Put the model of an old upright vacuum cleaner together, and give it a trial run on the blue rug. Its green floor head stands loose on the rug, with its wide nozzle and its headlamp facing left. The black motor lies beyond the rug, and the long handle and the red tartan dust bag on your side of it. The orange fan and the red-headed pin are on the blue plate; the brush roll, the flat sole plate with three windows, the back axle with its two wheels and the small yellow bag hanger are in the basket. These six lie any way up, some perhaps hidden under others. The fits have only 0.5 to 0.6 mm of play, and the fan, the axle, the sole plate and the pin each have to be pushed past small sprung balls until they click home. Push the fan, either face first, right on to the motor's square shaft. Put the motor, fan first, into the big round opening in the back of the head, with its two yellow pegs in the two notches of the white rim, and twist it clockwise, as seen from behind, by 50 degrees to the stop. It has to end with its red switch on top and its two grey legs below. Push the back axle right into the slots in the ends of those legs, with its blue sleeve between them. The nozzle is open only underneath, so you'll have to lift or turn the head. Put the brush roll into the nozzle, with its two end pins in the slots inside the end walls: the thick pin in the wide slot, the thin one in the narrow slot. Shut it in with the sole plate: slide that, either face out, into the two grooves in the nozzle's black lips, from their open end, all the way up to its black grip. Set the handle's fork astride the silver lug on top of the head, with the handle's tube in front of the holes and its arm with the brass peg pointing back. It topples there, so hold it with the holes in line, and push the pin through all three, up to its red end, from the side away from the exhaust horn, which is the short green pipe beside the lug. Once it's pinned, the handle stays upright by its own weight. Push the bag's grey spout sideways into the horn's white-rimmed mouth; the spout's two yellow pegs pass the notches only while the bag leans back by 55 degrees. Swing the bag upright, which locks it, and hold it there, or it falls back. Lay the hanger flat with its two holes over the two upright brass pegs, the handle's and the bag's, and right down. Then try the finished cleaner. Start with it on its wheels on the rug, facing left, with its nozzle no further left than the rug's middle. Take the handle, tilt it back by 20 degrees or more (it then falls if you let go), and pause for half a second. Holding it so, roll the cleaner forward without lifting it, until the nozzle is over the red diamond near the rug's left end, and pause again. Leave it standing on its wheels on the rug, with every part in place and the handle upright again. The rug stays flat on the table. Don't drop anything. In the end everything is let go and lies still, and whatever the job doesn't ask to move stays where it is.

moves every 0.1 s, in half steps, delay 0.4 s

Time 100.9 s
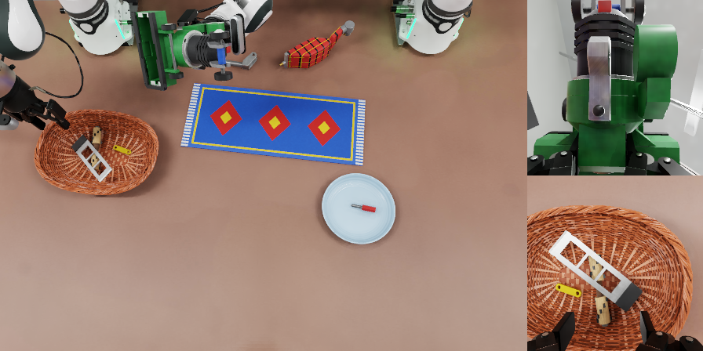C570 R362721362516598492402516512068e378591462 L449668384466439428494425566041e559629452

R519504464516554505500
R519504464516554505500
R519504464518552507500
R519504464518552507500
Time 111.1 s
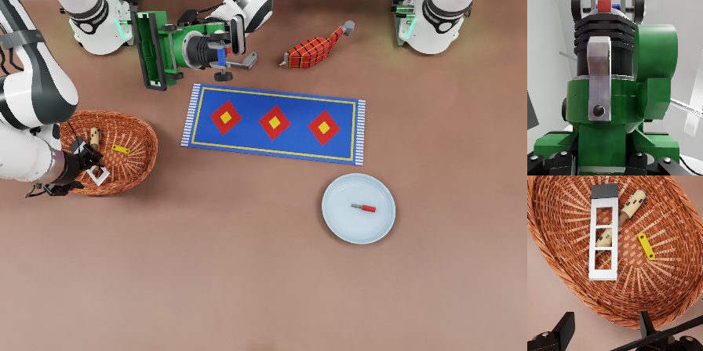C570 R389722330503597523569481570068e361602421 L449668384466439428494425566041e559629451

hold
R496500502498494499492
R493500505498490499492
R487502510498478493493
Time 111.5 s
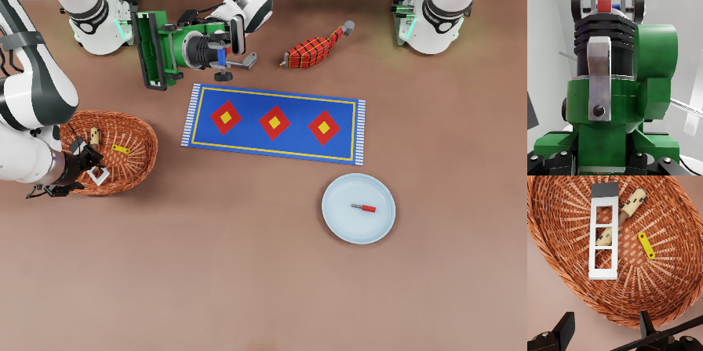C570 R389723330503597523569481570068e361602420 L449668384466439428494425566041e559629451

R482504516496468489500
R477506522496460486500
R474508528494456485500
R476506529491454482500
R479504532491454482500
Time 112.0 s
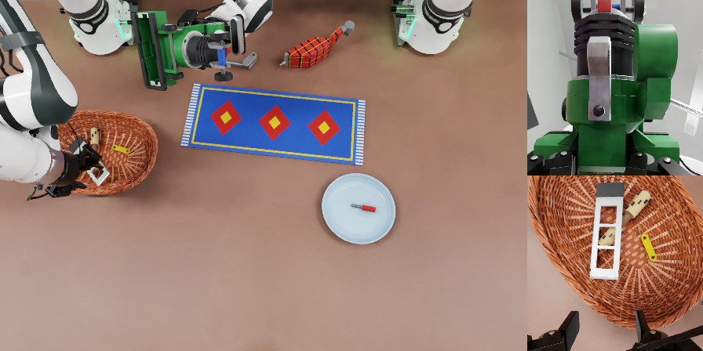C570 R389723330503597523563480575060e361602420 L449668384466439428494425566041e559629451

R479500535490454481500
R478498536488454483500
R477498538488452483500
R477498538488452483500
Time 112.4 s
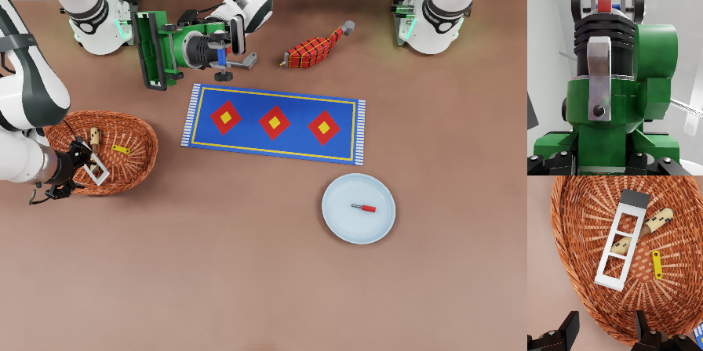C570 R385725332505597523541476588060e359602421 L449668384466439428494425566041e559629451

R477498538487454484500
R478498536487454484500
R477498538487454484500
R477498538487454484500
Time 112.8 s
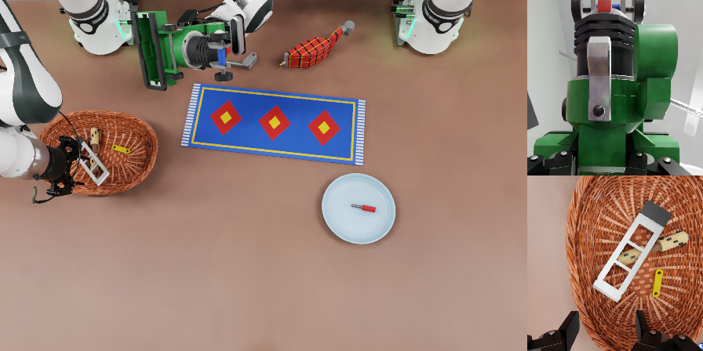C570 R382726335509597522514477596060e357601423 L449668384466439428494425566041e559629451

R475500537486454486500
R477500535486454486500
R477500535486454486500
R477500535486454486500
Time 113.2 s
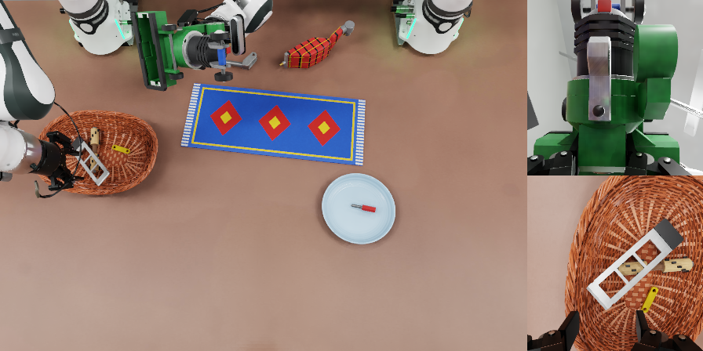C570 R378727338512597521486481597060e356599426 L449668384466439428494425566041e559629451

R477500535483454486500
R475500537483454486500
R475500537482454488500
R472498537483454489500
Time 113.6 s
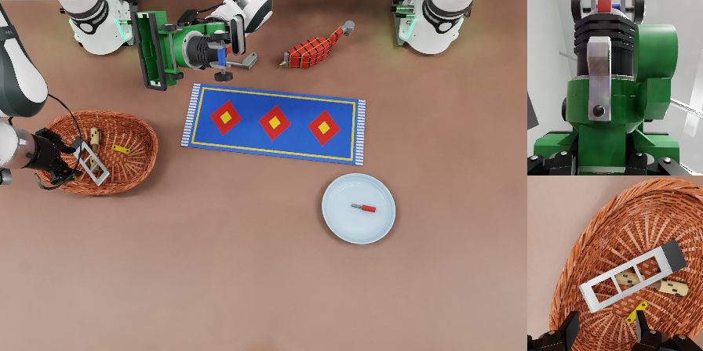C570 R375728341515597520459487590060e355598428 L449668384466439428494425566041e559629451

R474498535483456489500
R474498535483456489500
R475500534482456488500
R474500535480454489500
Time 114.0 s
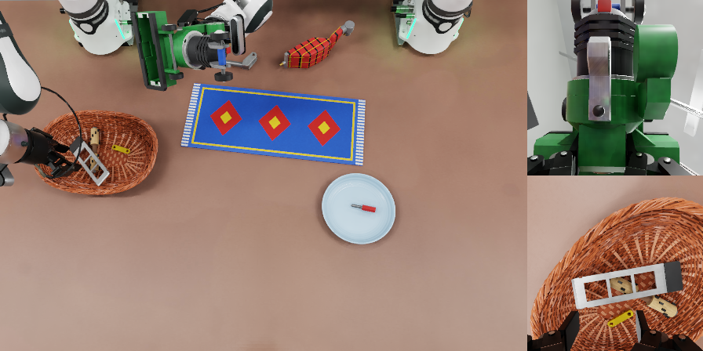C570 R372729344518597519436497577060e355597430 L449668384466439428494425566041e559629451

R474502535480454489500
R474500535480454489500
R474500535480456489500
R472500534479456491500
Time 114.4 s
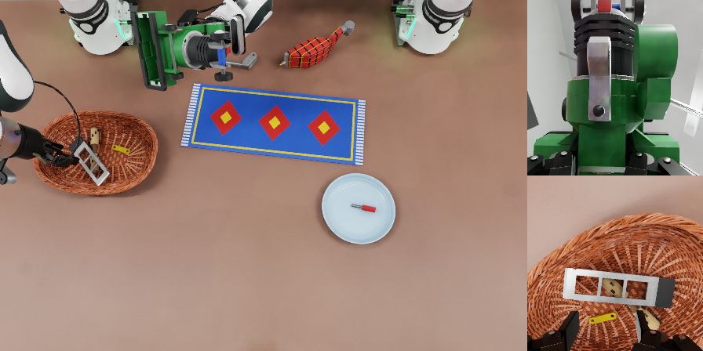C570 R368729347521596518418508557060e355596433 L449668384466439428494425566041e559629451

R472500534479456491500
R472500534479456491500
R472500534479456491500
R472502534478456492500
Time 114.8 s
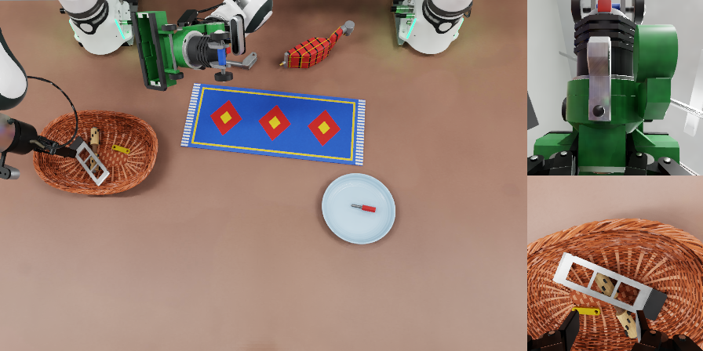C570 R365730350525596516407518533060e355595435 L449668384466439428494425566041e559629451

R472502534478456492500
R471502536478456492500
R471500536477456494500
R469500534477458494500
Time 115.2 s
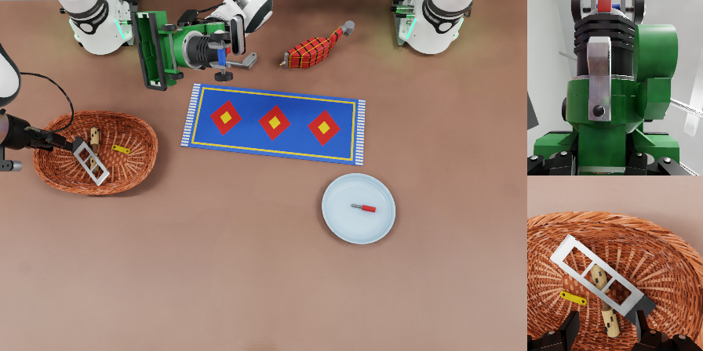C570 R362731353528595515404527506060e355595436 L449668384466439428494425566041e559629451

R468500536477458494500
R467502535477458494500
R467502535478460495500
R469500532480466496500
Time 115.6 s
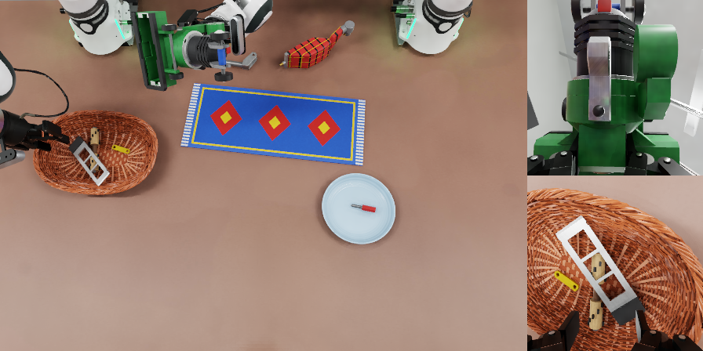C570 R359732356531594514408533478060e355594438 L449668384466439428494425566041e559629451

R474500528481472498500
R476498527481474498500
R476498527483476499500
R476498527483476499500
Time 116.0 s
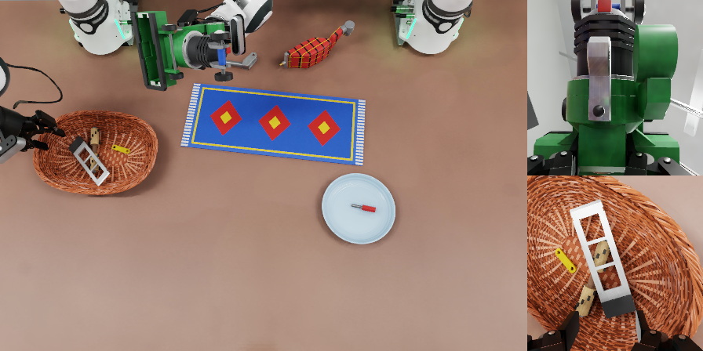C570 R355733359533593513419535454060e355594439 L449668384466439428494425566041e559629451

R480498525486484499500
R484496520489492501500
R488496518492500504500
R490494515493502505500
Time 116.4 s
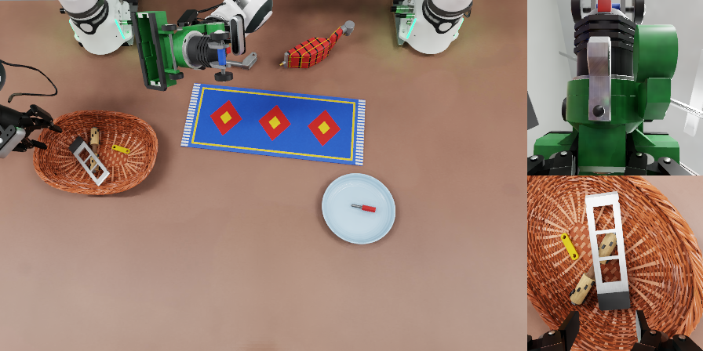C570 R353734361535593512429534438060e355593440 L449668384466439428494425566041e559629451

R490494515495504506500
R490494515496504505500
R491494514496504505500
R494494511
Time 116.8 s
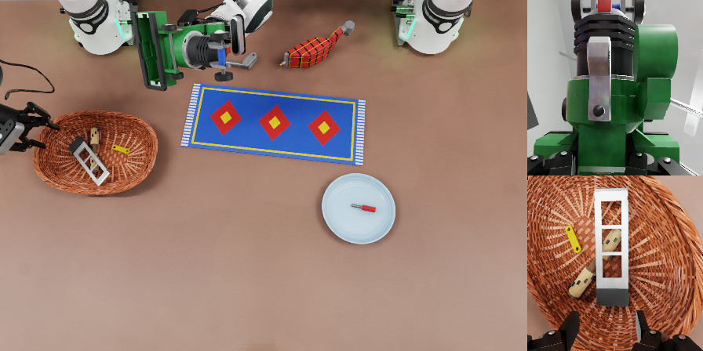C570 R352734362536593511435534432060e355593441 L449668384466439428494425566041e559629451

R496496505
hold
hold
R504504495
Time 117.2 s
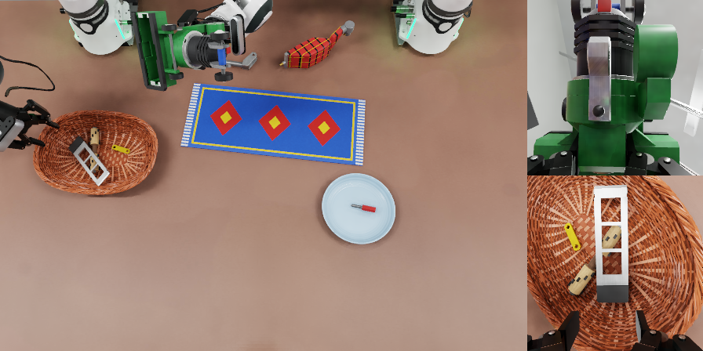C570 R351734364535593510433532432060e357593442 L449668384466439428494425566041e559629451

R504504495
R504504495
R504504495
R503504497
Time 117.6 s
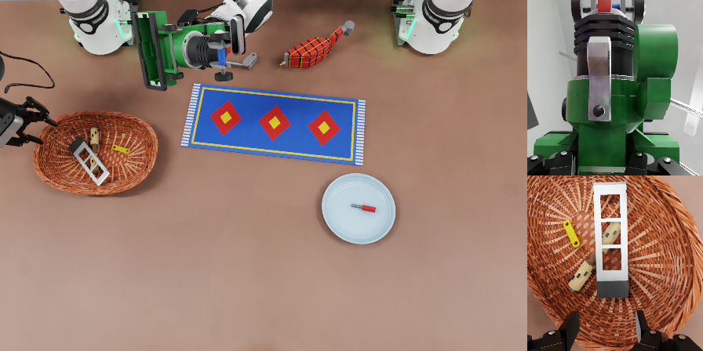C570 R350733365533594509433530433060e359592444 L449668384466439428494425566041e559629451

R503504497
R501504496
R501504496
R505518497
R508530499
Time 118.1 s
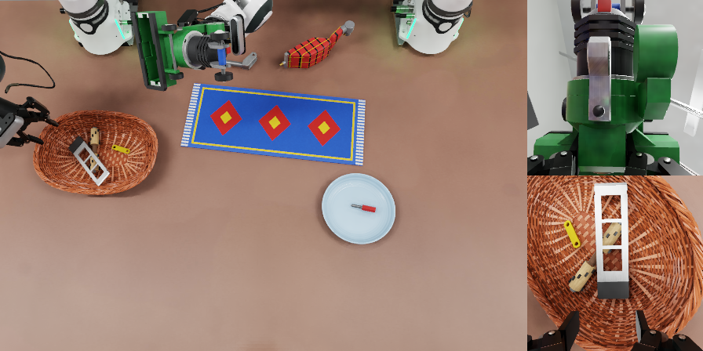C570 R350733365533594509433530432060e359592444 L449668384466439428494425566041e559629451

R517554504502500501500
R522572508
R524576512
R520570514505500504500
R514560511506500505500
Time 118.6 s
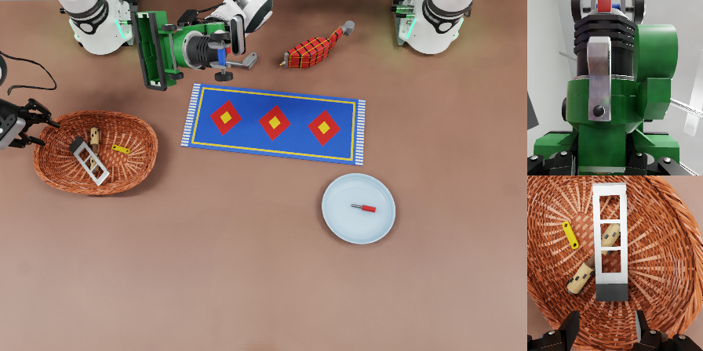C570 R351735364534594508433530432060e357593442 L449668384466439428494425566041e559629451

R510548510505500507500
R506536508505500507500
R504528508505500507500
R499518507505500507500
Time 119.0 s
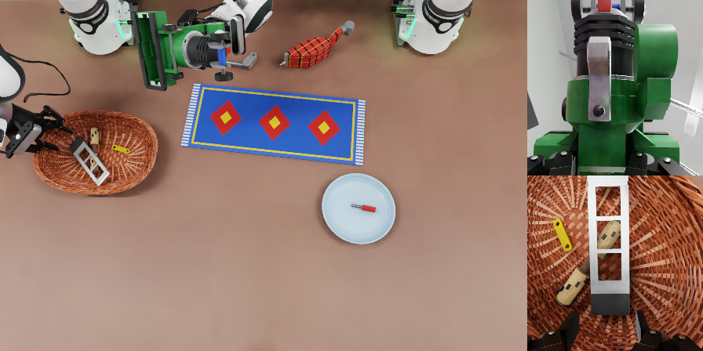C570 R355746365535593508433531432060e352595436 L449668384466439428494425566041e559629451

R498516506505500507500
R498514506502500507500
R498516506502500507500
R499518507503500505500
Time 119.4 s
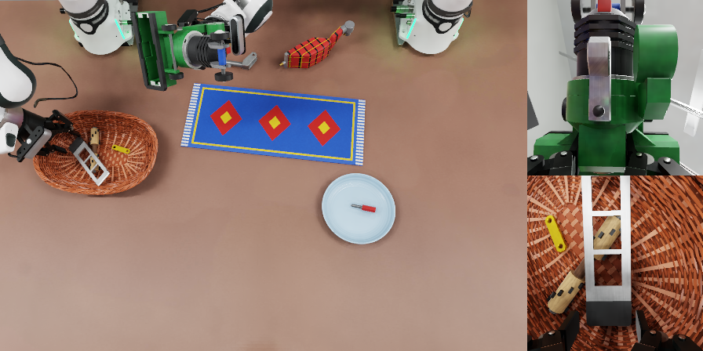C570 R357752366535593509433531432060e348597432 L449668384466439428494425566041e559629451

R499518507503500505500
R498514506503500505500
R498508506503500505500
R496504505503500505500
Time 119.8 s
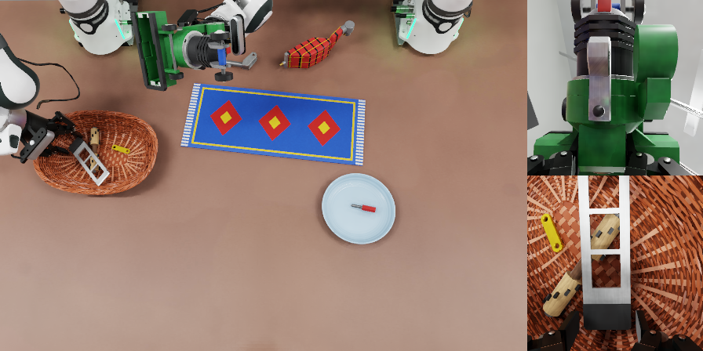C570 R357754366534593509433531432060e347598431 L449668384466439428494425566041e559629451

R496504505503500505500
R496504505503500505500
R496504505503500505500
R496504505503500505500
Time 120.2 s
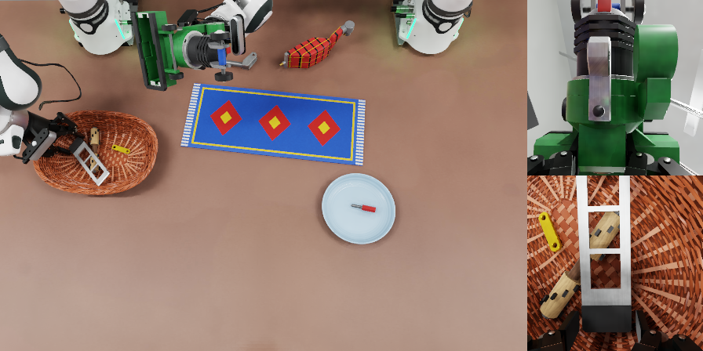C570 R358755366535593509433531432060e346599430 L449668384466439428494425566041e559629451

R496504505503500505500
R496504505503500505500
R496504505503500505500
R496504505503500505500
R496504505503500505500
R496504505503500505500
R496504505503500505460
R496504505503500505460
R498504506503500505460
R499506507503500505460
R499506507503500505460
R499504507502500504460
R499504507
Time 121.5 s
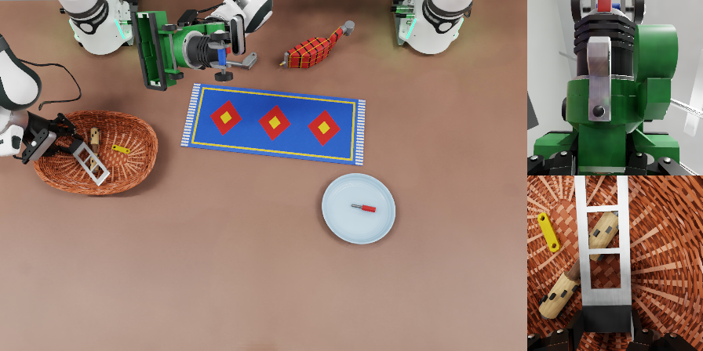C570 R357755366534594509433531432050e346599430 L449668384466439428494425566041e559629451

R499504507
R499504507
R499504507
R499504507
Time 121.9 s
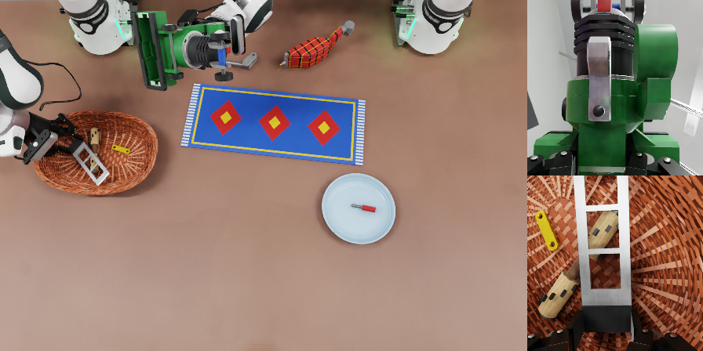C570 R357755366532594510433530433050e346599430 L449668384466439428494425566041e559629451

R499504507
R499490507
R499478507
R499442507
R499408507
R499376504
R497354500
R497382500
R497418503
R502454504
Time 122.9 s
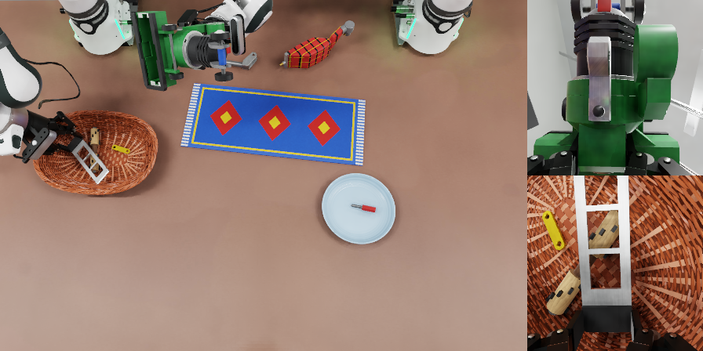C570 R358751367533594511433531433050e349597433 L449668384466439428494425566041e559629451

R505478507
R508486506498500493490
R506486505498500493490
R503484503
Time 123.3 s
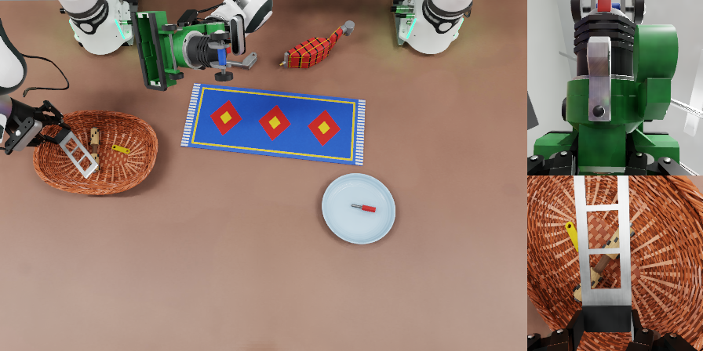C570 R356737366530595511432529433050e359593442 L449668384466439428494425566041e559629451

R500486503
R500486500
R500490500
R502496501
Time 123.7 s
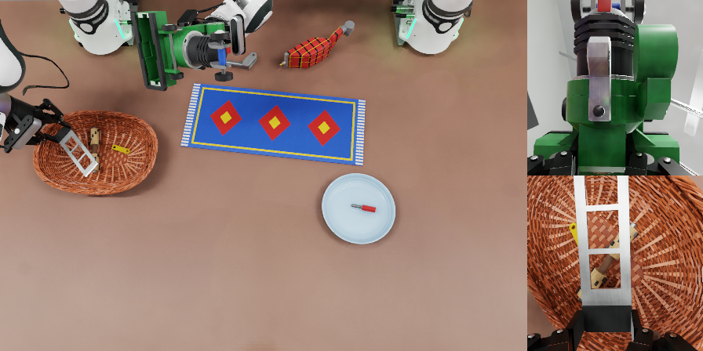C570 R357736367532594511432531434050e360592443 L449668384466439428494425566041e559629451

hold
hold
hold
hold
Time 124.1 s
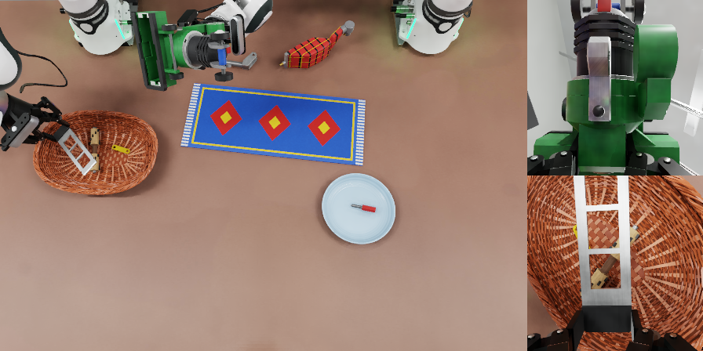C570 R357735367533594510432531433050e361592444 L449668384466439428494425566041e559629451

hold
hold
hold
hold
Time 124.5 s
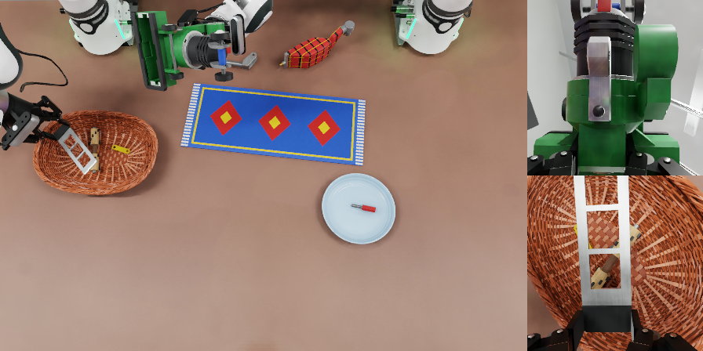C570 R357735367532594510433531433050e362592445 L449668384466439428494425566041e559629451

hold
R498490493
R499480489499498502490
R498470465497494503490
R497460441496490507490
R497466418495486509490
R496480407497484513490
R498498401500486513490
R501512395501486511490
R500522386501488508490
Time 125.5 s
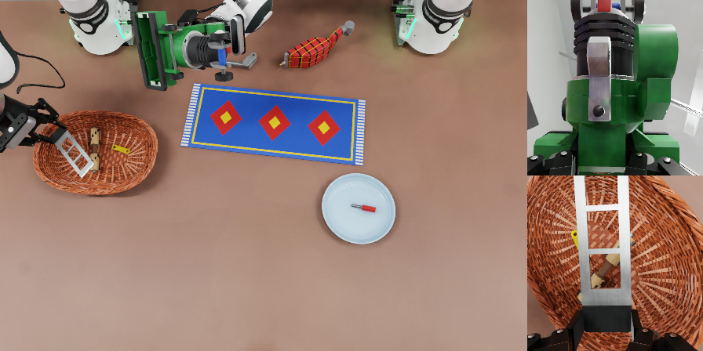C570 R357731362531595508434527430050e362592444 L449668384466439428494425566041e559629451

R499526381498488509490
R498526408501494506490
R496526407499494507490
R490524404500492510490
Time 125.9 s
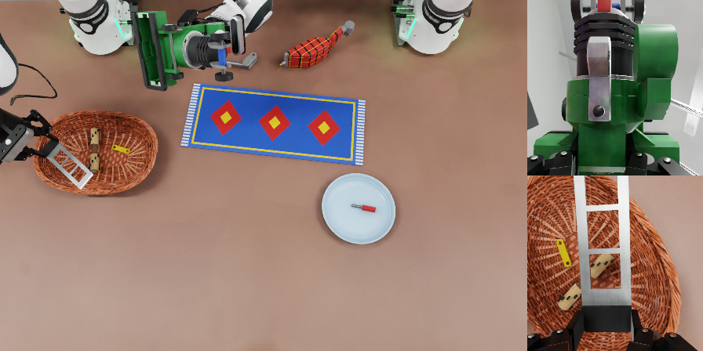C570 R356728350523597508439520423050e358593440 L449668384466439428494425566041e559629451

R489520393497490513490
R493518414500494510490
R494522412500494510490
R489522409501492511490
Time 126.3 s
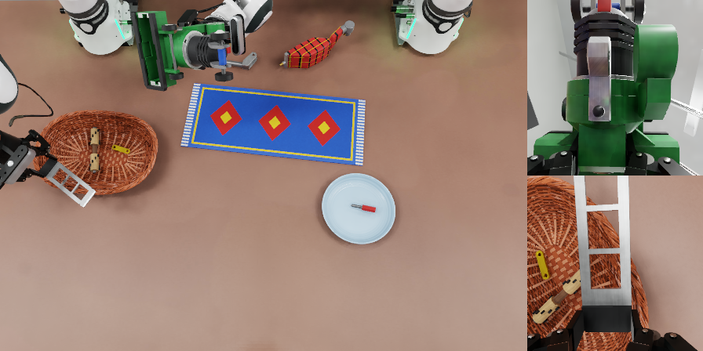C570 R356730337520598507444517419050e351597431 L449668384466439428494425566041e559629451

R487522399501490514490
R490522417503494513490
R490524414503494513490
R486526409503494513490
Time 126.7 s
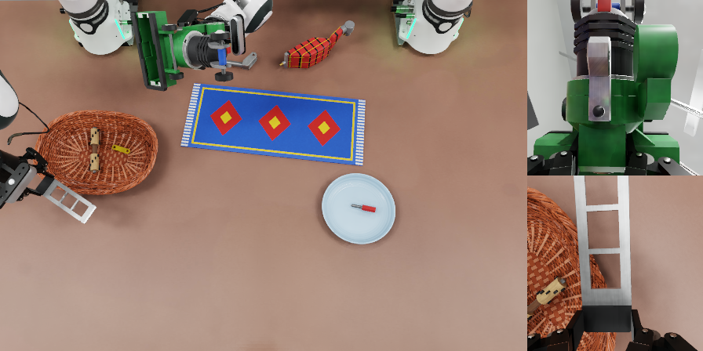C570 R356730326515599505448512415050e347602424 L449668384466439428494425566041e559629451

R484526396501492514490
R486524416501496511490e502560432
R485538413501496514490e505568427
R484550412500494516490
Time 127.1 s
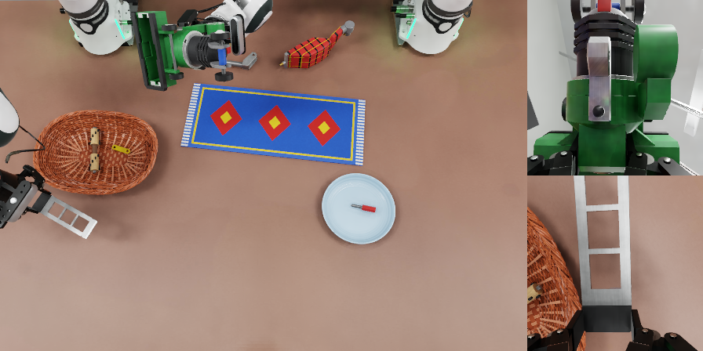C570 R356731314511599505454509412050e345608416 L449668384466439428494425566041e559629451

R483550419501492514490
R486572435503494513490
R484590450502498510490
R482596462502498510490
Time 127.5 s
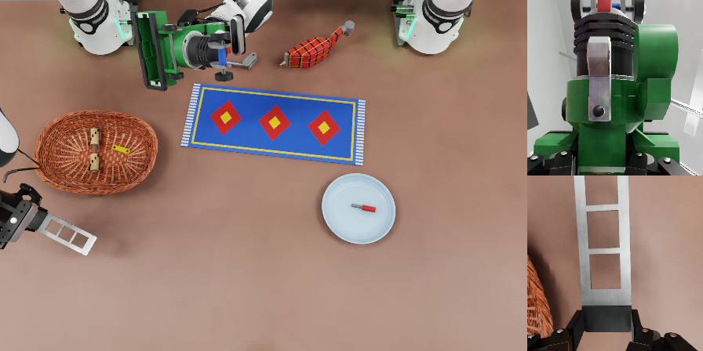C570 R355732303507600504458507410050e345614408 L449668384466439428494425566041e559629451

R483594470501500508490
R485582475501502508490
R486570479499502507490
R487558481498502509490
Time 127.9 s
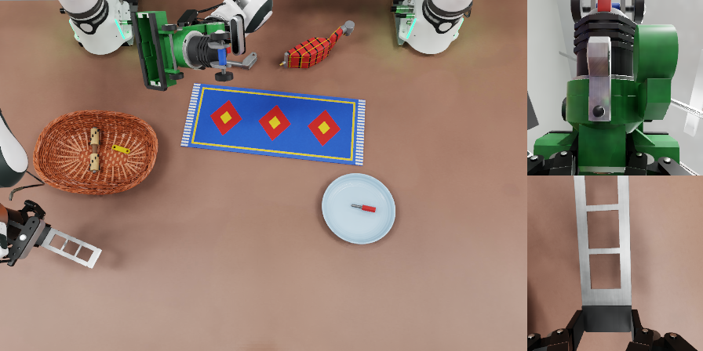C570 R355739296504600505462506408050e345622401 L449668384466439428494425566041e559629451

R487550481498502509490
R487540484498504509490
R487538484498504509490
R487538484498504509490
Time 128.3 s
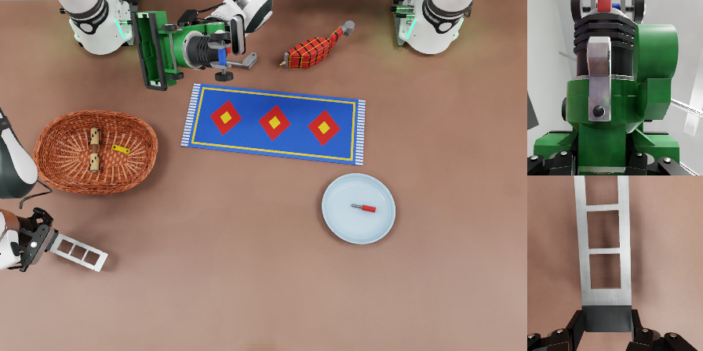C570 R355749295504600506462507408050e345628397 L449668384466439428494425566041e559629451

R489540486498504509490
R489542486498504509490
R489542486498504509490
R489536486501504508490
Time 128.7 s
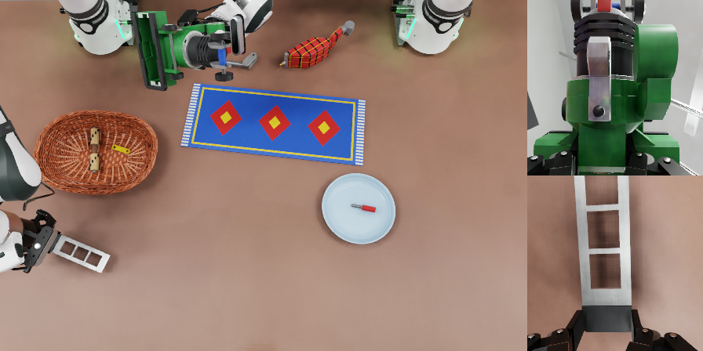C570 R355752294504600505463506407050e344630396 L449668384466439428494425566041e559629451

R489530486501504508490
R489526486498504509490
R489524488500504510490
R489524488500504510490
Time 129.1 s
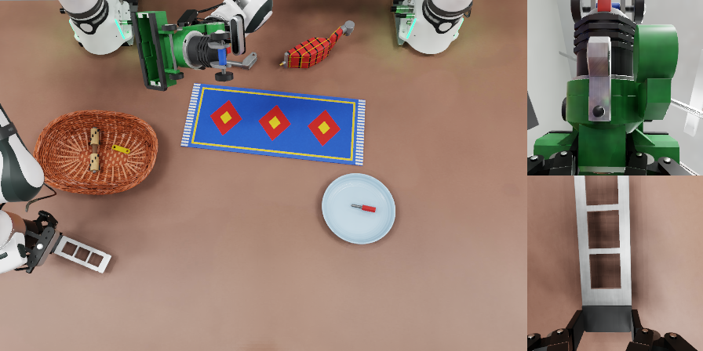C570 R355755294504600505463506407050e344631395 L449668384466439428494425566041e559629451

R493522489499504507490
R496516492
R497508495
R497500497
